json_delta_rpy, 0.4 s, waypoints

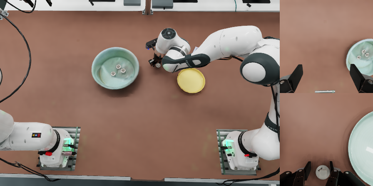R 519 -64 21, 10 8 -99, 48 -88 -2, 47. L 612 523 417, 3 -5 -100, 1 -100 5, 89. Camera -55 37 1038, 33 1 -94, 1 -100 -1

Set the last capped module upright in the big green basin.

{"right": {"position": {"x": -10.2, "y": -12.8, "z": -0.4}, "rotation": {"roll": 3.4, "pitch": -8.1, "yaw": -0.4}, "grip": 0.52}}
